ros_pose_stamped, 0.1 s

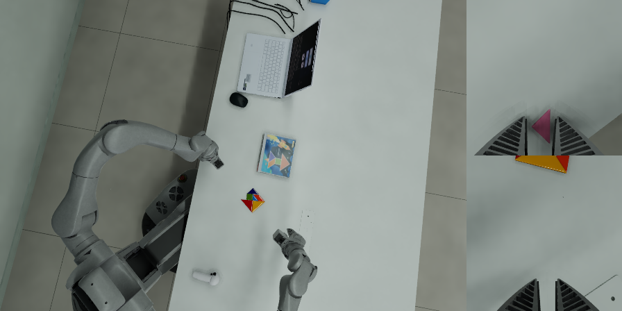R 533 -322 83, 17 15 -97, 97 17 19, 17. L 496 182 18, 0 0 -100, -100 1 0, 29. Camera 456 -37 1477, 9 10 -99, 76 -65 0
right_pose: {position: {x: 0.5328, y: -0.3225, z: 0.0831}, orientation: {x: 0.636, y: 0.764, z: 0.112, w: 0.018}}
right_gripper: {position: 0.0166}
left_pose: {position: {x: 0.4964, y: 0.1821, z: 0.0178}, orientation: {x: 0.702, y: -0.712, z: -0.001, w: 0.000}}
left_gripper: {position: 0.0288}

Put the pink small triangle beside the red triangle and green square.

right_pose: {position: {x: 0.5326, y: -0.3224, z: 0.0830}, orientation: {x: 0.636, y: 0.763, z: 0.112, w: 0.019}}
right_gripper: {position: 0.0173}
left_pose: {position: {x: 0.4961, y: 0.1836, z: 0.0157}, orientation: {x: 0.703, y: -0.711, z: -0.002, w: -0.001}}
left_gripper: {position: 0.0304}
